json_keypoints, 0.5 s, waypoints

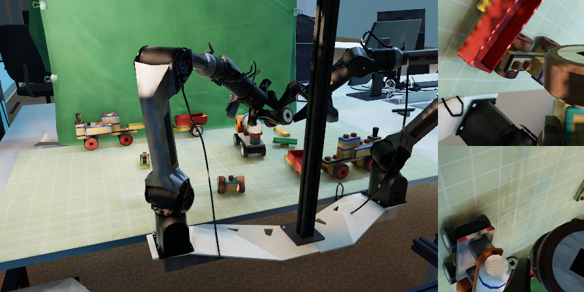R 164 -84 227, 52 53 -67, -12 82 56, 72. L 194 -56 212, 6 -78 -63, 47 -53 70, 31. Camera -689 424 499, 88 -31 -36, -33 -94 0
{"right": {"points": [100.8, -147.0, 307.6, 169.2, -121.3, 201.9, 158.4, -45.9, 253.0]}, "left": {"points": [186.7, 36.9, 287.2, 206.0, -70.0, 230.1, 181.9, -43.0, 194.2]}}

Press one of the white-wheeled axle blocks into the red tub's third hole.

{"right": {"points": [82.8, -164.8, 330.1, 150.7, -140.9, 223.7, 140.6, -64.8, 273.8]}, "left": {"points": [186.7, 36.9, 287.2, 203.2, -66.9, 226.0, 184.7, -46.1, 198.4]}}
